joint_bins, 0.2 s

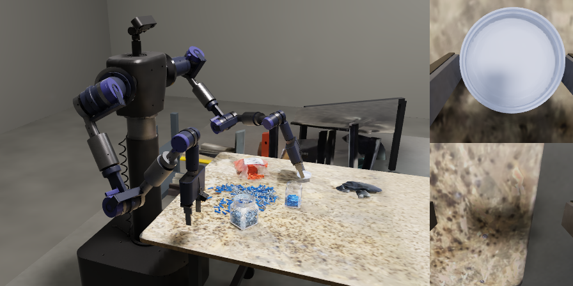R joints 119 -69 -68 -105 13 140 -5, 415 -466 113, 0 0 -100, 3 -100 0, 90. L joints 38 96 -70 -54 2 85 -41, 710 222 38, 40 4 -92, 11 -99 0, 69. Camera 937 -1677 874, -32 88 -34, 94 34 0

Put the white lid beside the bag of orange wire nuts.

128 128 128 128 128 128 128 254 128 129 129 126 128 131 127 186
